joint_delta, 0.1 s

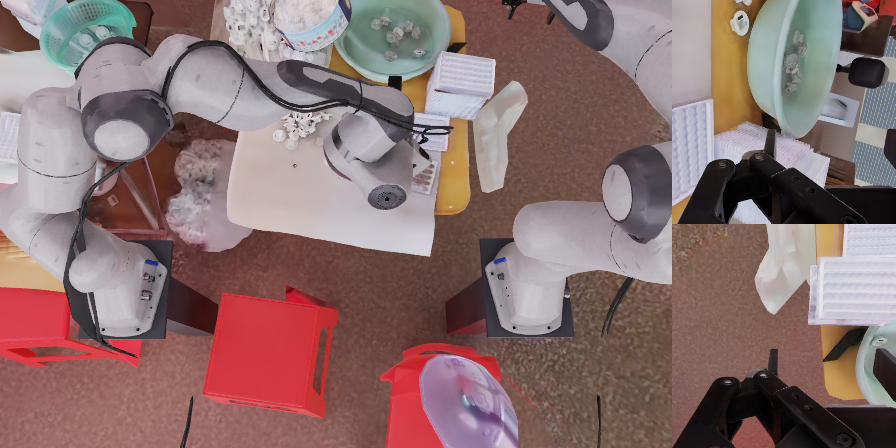R joints -2 -20 9 -129 2 110 13, 448 -417 341, 0 0 -100, 16 99 0, 74. L joints -37 36 -44 -106 99 110 -42, 357 -159 197, 87 -12 -47, 48 4 88, 82. Camera -246 -28 1251, 28 0 -96, -1 -100 0

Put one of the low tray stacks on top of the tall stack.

R500500500500500500500499 L546421474424419493498505
